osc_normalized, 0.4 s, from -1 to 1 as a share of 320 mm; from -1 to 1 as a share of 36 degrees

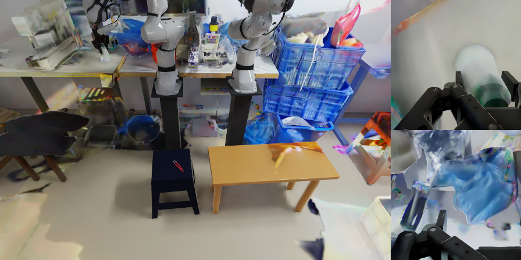R 343 -303 384, 47 0 -88, -1 100 0, 88. L 301 732 108, 0 0 -100, -87 50 -1, 54. Camera -1305 118 750, 74 -3 -67, -4 -100 0

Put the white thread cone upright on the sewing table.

[0.000, 0.000, 0.000, 0.000, 0.000, 0.000, -1.00, 0.000, -0.001, 0.009, -0.003, 0.011, 0.001, -0.75]
